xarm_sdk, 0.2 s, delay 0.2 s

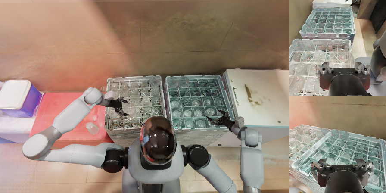R 299 -430 885, 74 34 -58, 42 -91 -1, 101. L 339 147 912, 3 -63 -77, -100 -6 0, 88. Camera -115 50 1942, 47 -1 -88, -4 -100 -1
right.set_servo_cartesian([298.5, -430.4, 885.0, -179.2, -54.2, 23.8])
right.set_gripper_position(850)
left.set_servo_cartesian([338.5, 147.3, 911.7, 179.8, -39.2, -86.6])
left.set_gripper_position(741)

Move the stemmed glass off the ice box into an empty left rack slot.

left.set_servo_cartesian([321.2, 111.2, 864.5, 179.8, -39.1, -83.2])
left.set_gripper_position(400)
